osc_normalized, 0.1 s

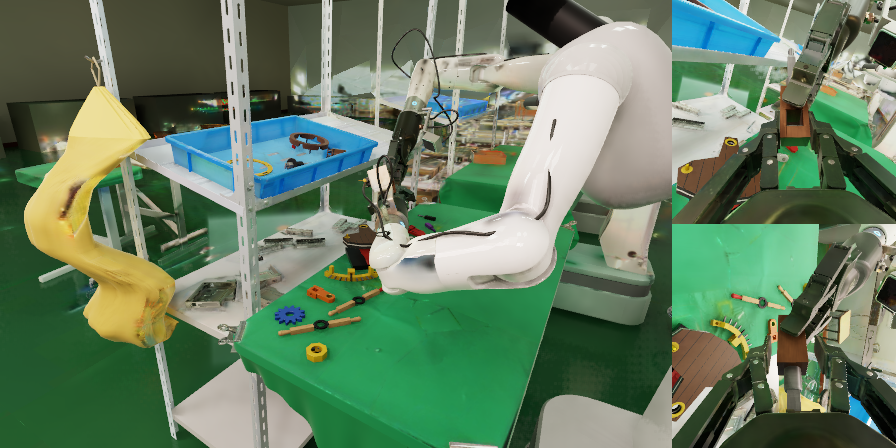R 401 16 268, -9 74 -66, 3 67 74, 46. L 393 29 258, 40 -92 4, -86 -35 36, 28. Camera 2 988 551, 47 -81 -35, -86 -51 0

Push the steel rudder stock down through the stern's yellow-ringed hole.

[0.000, -0.006, -0.004, 0.000, 0.000, 0.000, 0.69, 0.000, 0.000, 0.000, 0.000, 0.000, 0.000, 0.70]
